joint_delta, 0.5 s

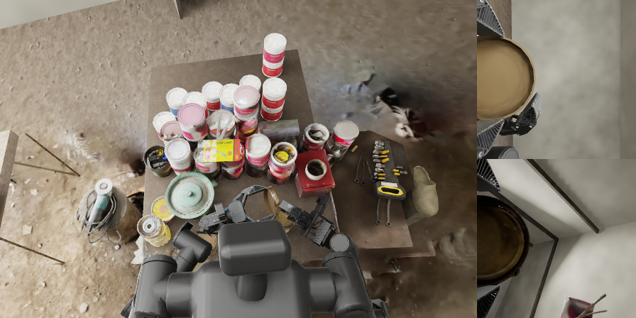R joints 22 -21 -3 -108 -83 46 56, 320 -81 346, 40 79 47, 44 29 -85, 108. L joints 12 22 -28 -116 15 -6 -40, 310 -93 345, 29 -94 17, -96 -29 0, 98. Camera -44 13 1443, 43 1 -90, -2 -100 -2

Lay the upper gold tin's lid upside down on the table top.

R533441467520566471583501 L525531522490517486490486
